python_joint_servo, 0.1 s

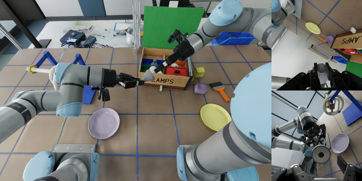R joints 81 -84 94 -40 -42 -97, 371 -85 354, -48 81 -33, 57 1 -82, 78. L joints -90 -71 -140 -40 22 -142, 329 -10 326, 13 -93 -35, 83 29 -47, 23. Camera 1 -5 750, 55 3 -83, 1 -100 -2
right.servo_j([1.422, -1.460, 1.647, -0.703, -0.741, -1.694])
right.gripper.move(0.078)
left.servo_j([-1.572, -1.238, -2.437, -0.700, 0.392, -2.471])
left.gripper.move(0.023)

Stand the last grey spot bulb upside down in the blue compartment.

right.servo_j([1.439, -1.469, 1.672, -0.727, -0.725, -1.682])
left.gripper.move(0.000)
